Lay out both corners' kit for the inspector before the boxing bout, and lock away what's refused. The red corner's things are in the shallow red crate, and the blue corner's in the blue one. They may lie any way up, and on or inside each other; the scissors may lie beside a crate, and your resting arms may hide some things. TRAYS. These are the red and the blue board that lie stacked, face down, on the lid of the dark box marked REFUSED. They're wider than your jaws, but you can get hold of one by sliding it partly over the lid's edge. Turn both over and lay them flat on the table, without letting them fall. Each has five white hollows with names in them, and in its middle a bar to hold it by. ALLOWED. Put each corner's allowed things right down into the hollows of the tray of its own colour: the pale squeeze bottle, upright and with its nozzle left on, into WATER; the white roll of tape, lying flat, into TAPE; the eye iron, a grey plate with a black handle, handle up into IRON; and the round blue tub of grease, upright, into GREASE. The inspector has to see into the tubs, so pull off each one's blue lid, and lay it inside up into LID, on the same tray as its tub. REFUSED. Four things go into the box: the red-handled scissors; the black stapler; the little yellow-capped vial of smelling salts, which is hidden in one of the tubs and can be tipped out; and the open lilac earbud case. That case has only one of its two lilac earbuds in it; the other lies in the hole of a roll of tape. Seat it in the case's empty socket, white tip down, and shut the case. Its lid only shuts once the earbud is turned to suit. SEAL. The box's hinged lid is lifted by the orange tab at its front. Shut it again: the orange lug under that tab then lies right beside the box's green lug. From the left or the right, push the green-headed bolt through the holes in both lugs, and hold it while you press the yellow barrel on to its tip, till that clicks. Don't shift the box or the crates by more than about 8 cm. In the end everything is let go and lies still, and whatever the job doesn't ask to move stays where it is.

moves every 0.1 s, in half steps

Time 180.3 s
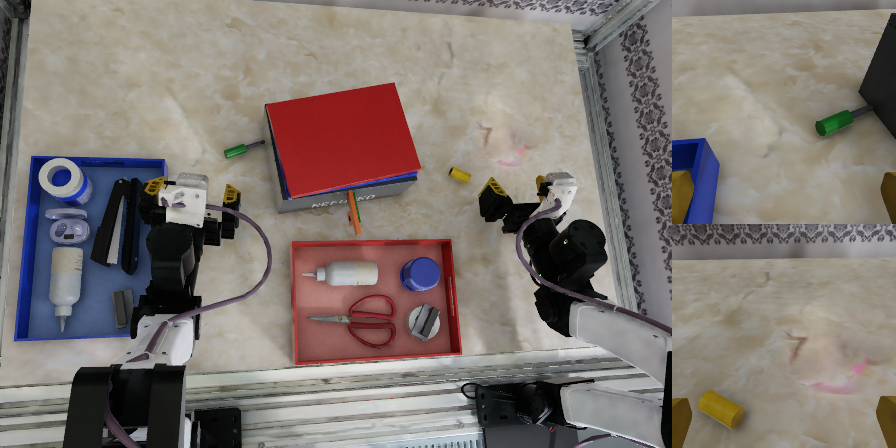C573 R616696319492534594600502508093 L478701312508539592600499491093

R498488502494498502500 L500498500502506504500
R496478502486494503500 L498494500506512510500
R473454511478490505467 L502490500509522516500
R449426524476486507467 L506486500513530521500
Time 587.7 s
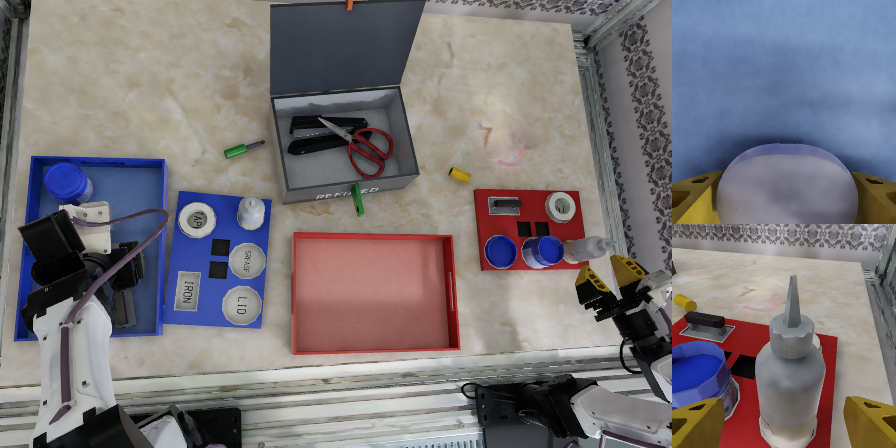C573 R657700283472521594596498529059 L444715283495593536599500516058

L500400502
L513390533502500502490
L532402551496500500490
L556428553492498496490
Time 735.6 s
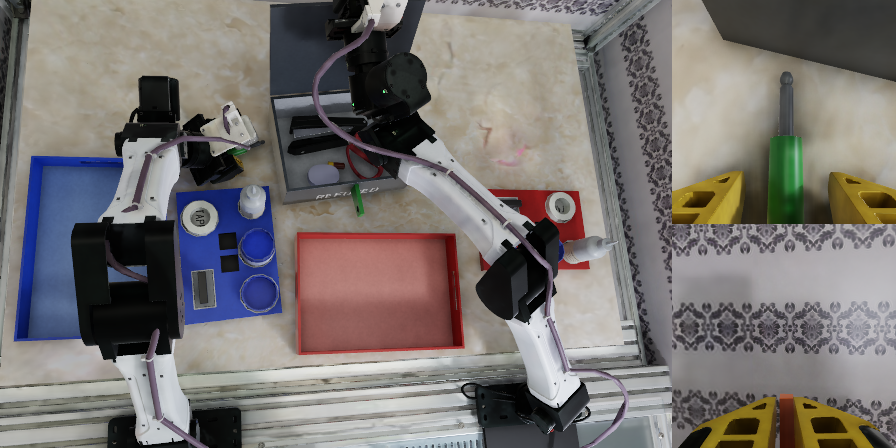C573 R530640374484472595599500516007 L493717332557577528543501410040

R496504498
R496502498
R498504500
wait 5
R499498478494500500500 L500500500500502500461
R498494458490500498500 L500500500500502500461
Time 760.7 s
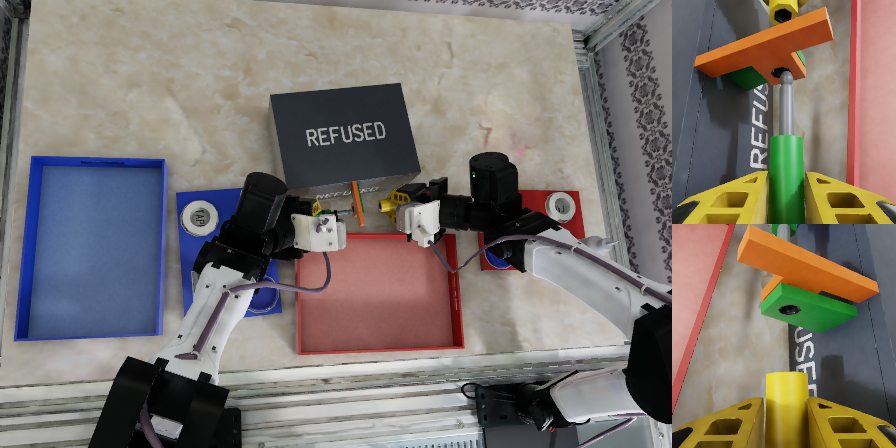C573 R559704306424560524486449585019 L529702300566564539514541410016

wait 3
L504500502
L506500502
L506500504
L506498506
L508498504
L510498506
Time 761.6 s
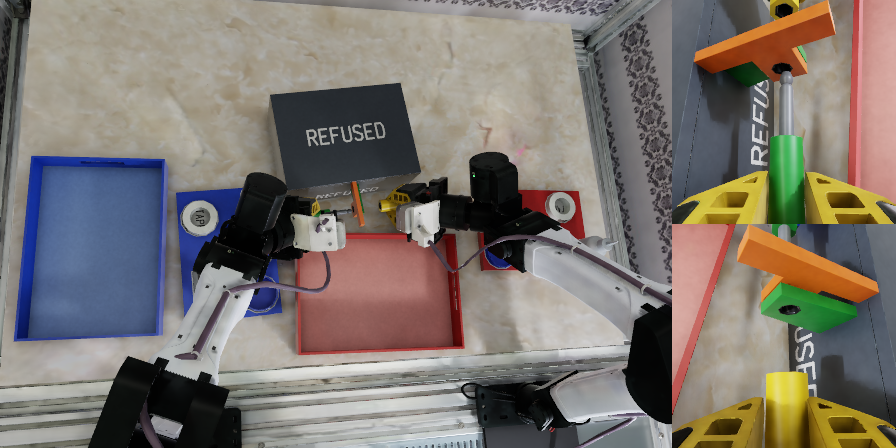C573 R559704306424560524486449585019 L529703301566564540514541410016

L512498505
L512498505
L512498505
L510498506
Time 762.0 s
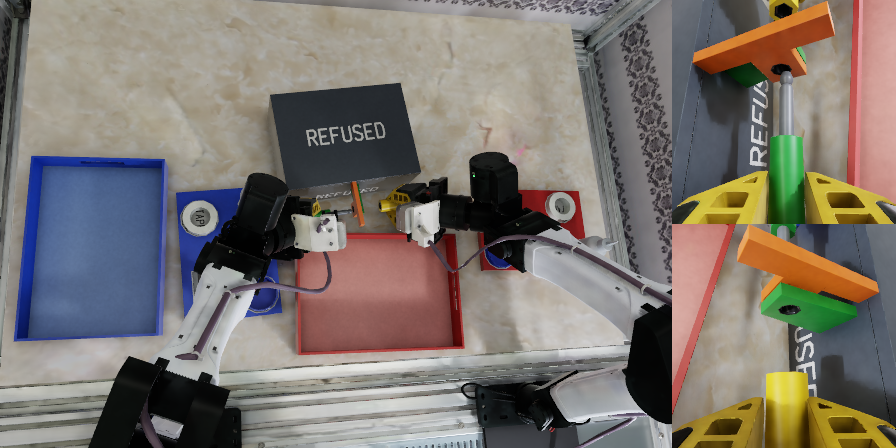C573 R559704306424560524486449585019 L529703300565564540514541410016

L510498506
L508498506
L506500506
L504500506
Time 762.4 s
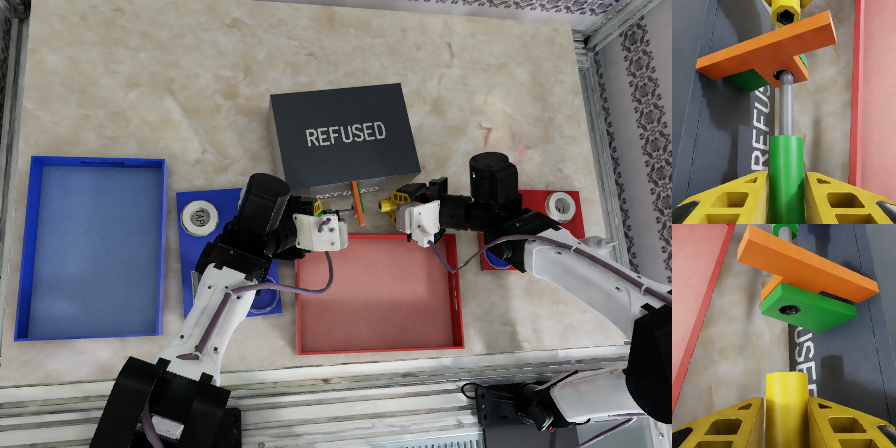C573 R559704306424560524486449585019 L530702301566564540515541410016

L504500504
L504500504
L502498504
L502498504
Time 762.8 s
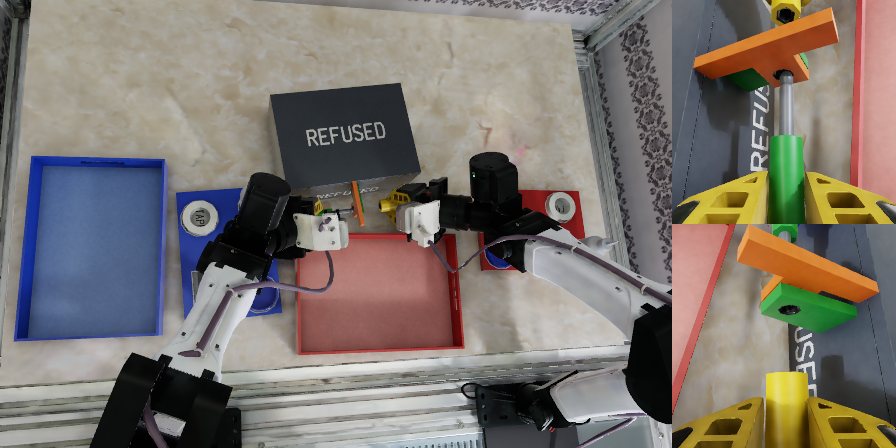C573 R559704306424560524486449585019 L530703301566564540515541410016

L502496502
hold
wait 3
L504500500
L508502500
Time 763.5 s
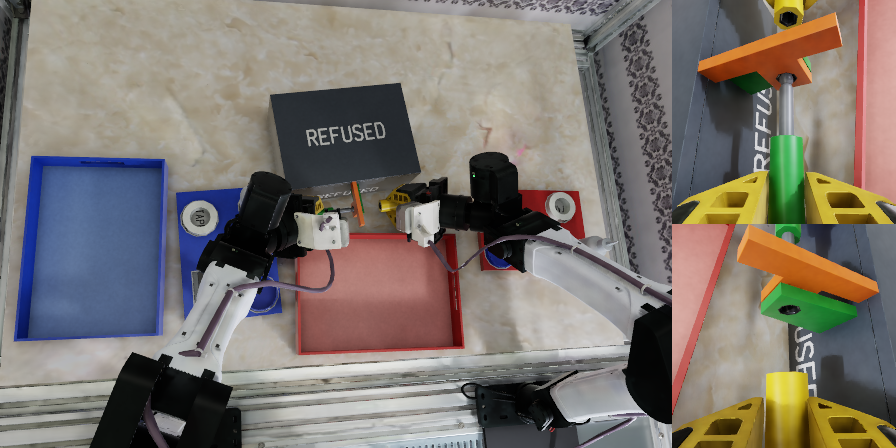C573 R559704306424560524486449585019 L530702301566564540515541410016

L512502503
L514502503
L514502503
L514502503
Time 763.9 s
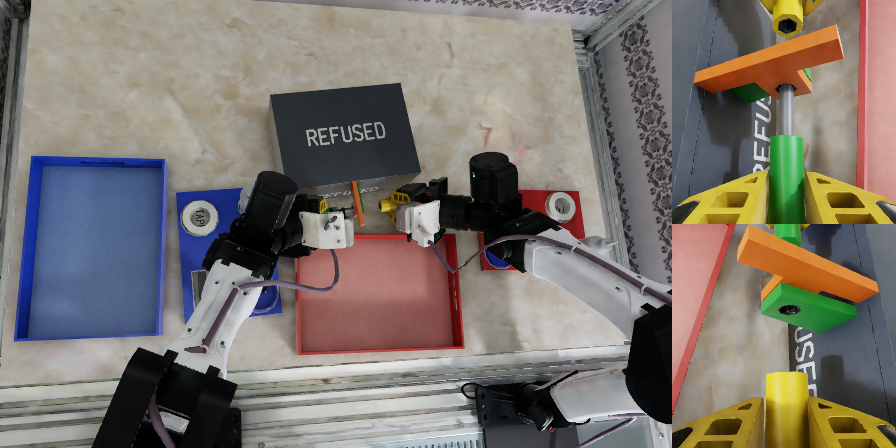C573 R559704306424560524486449585019 L532703302566564540514542410016

L510502502
L506502502
hold
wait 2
L506502500
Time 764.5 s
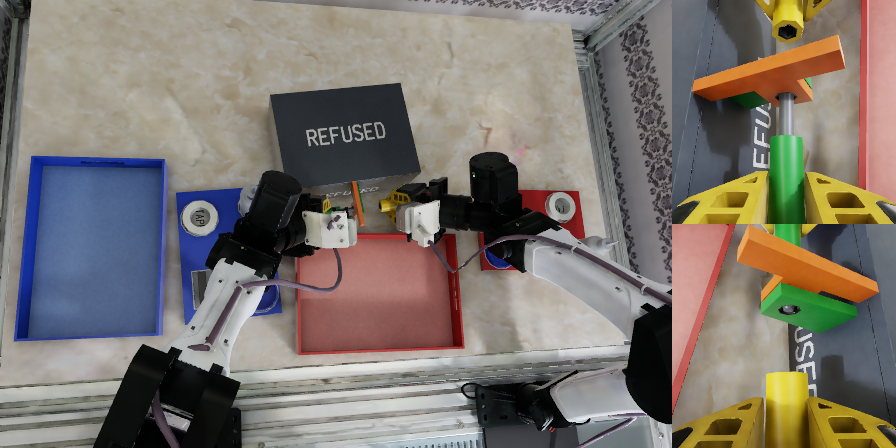C573 R559704306424560524486449585019 L533703302566564540514541410016

L512502503
L516502503
L518502503
L518502503
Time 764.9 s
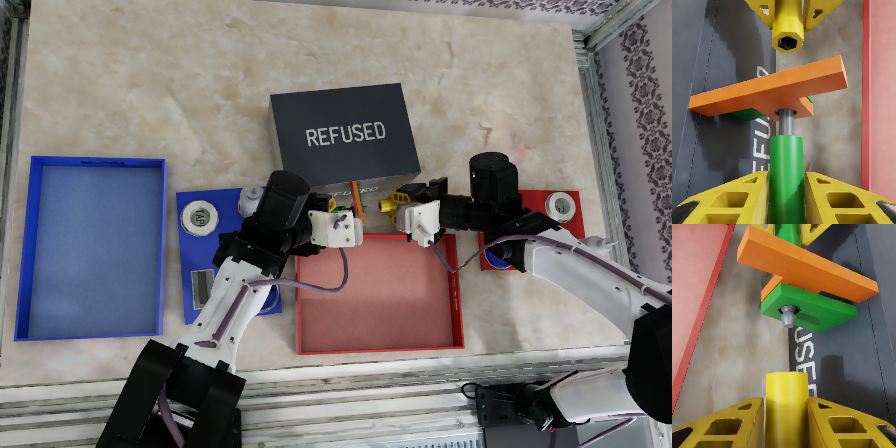C573 R559704306424560524486449585019 L536703302566563540514542410016

L518500503
L512502501
L510502502
L512502503500498498490
